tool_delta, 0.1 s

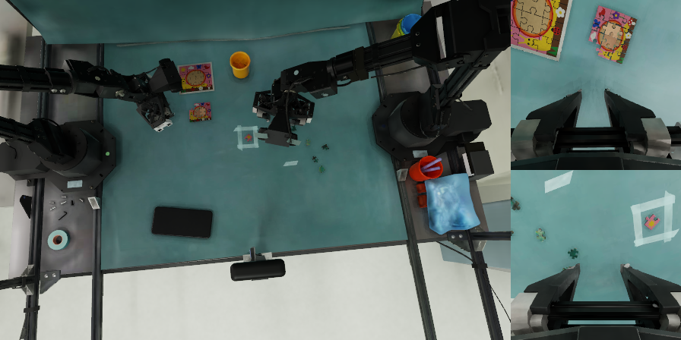R 63 807 324, -3 100 1, -98 -3 19, 54. L -258 822 357, 27 95 12, 42 0 -91, 30. Camera 861, -1 98 21, 100 1 0

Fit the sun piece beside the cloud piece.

R478460499501499545501 L499498499501502498501
